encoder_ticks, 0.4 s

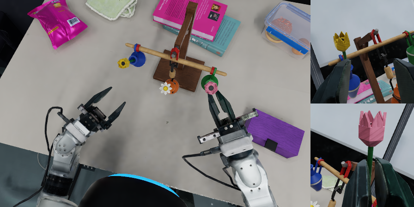R joints -15 -45 6 -42 29 2 3, 285 -71 304, 67 62 40, 50 -78 37, 5. L joints 4 23 8 -18 -22 -32 -35, 261 131 217, 67 -57 47, -44 -82 -37, 40. Camera 88 -9 693, 36 9 -93, 25 -97 0
1874,1535,2117,1569,2382,2073,2080,5,2098,2311,2139,1845,1799,1679,1649,40

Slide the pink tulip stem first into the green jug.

1874,1533,2120,1569,2385,2071,2076,3,2127,2319,2151,1822,1816,1687,1657,40
